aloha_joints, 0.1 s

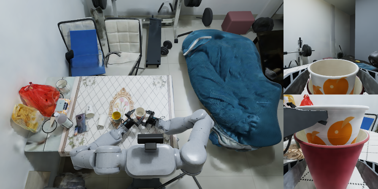R joints -24 -61 -47 -84 67 -44 -16, 387 47 54, 49 84 -22, 86 -51 0, 76. L joints 80 -42 -25 -89 -36 -44 3, 387 52 118, 71 -70 11, -70 -71 1, 76. Camera -103 35 1315, 48 0 -88, -1 -100 -1
[1.400, -0.732, -0.444, -1.551, -0.630, -0.761, 0.047, 0.91, -0.420, -1.066, -0.821, -1.469, 1.175, -0.775, -0.279, 0.92]

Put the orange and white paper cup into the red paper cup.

[1.435, -0.753, -0.493, -1.537, -0.618, -0.754, 0.015, 0.83, -0.420, -1.066, -0.821, -1.469, 1.175, -0.775, -0.279, 0.84]
